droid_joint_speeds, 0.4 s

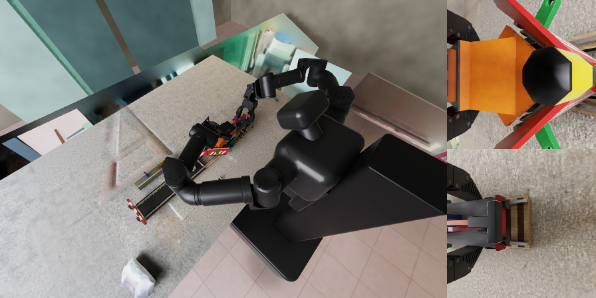R joints -80 -57 88 -114 152 -53 -52, 425 -164 81, 1 34 -94, -100 1 0, 76. L joints 100 132 92 -112 -125 -38 31, 426 -4 112, -1 -71 -70, 100 -1 0, 80. Camera -38 468 996, 38 -36 -85, -70 -71 -1

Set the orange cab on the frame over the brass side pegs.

[0.00, 0.00, 0.00, 0.00, 0.00, 0.00, 0.00, 0.37, -0.01, -0.10, -0.01, -0.03, -0.03, 0.04, 0.07, 0.28]
